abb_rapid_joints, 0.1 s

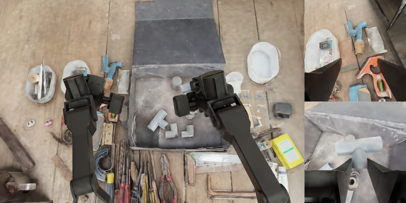R joints 17 125 106 -36 -5 5, 532 -7 115, 52 25 -81, 27 -95 -12, 25. L joints 16 129 104 -30 10 30, 554 321 82, 59 -1 -81, -23 -96 -16, 71. Camera 272 95 895, 29 5 -96, 1 -100 -5
T_ROB_R: MoveAbsJ [17.3,125.5,106.4,-35.5,-4.9,5.1], vmax, fine, tool0;
T_ROB_R: g_MoveTo 24.8;
T_ROB_L: MoveAbsJ [16.1,128.6,103.6,-29.8,10.0,29.6], vmax, fine, tool0;
T_ROB_L: g_MoveTo 70.7;

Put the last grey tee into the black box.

T_ROB_R: MoveAbsJ [22.5,133.0,112.9,-35.9,-7.3,-1.4], vmax, fine, tool0;
T_ROB_R: g_MoveTo 0.0;
T_ROB_L: MoveAbsJ [16.6,134.7,110.2,-31.0,10.4,31.4], vmax, fine, tool0;
T_ROB_L: g_MoveTo 69.8;
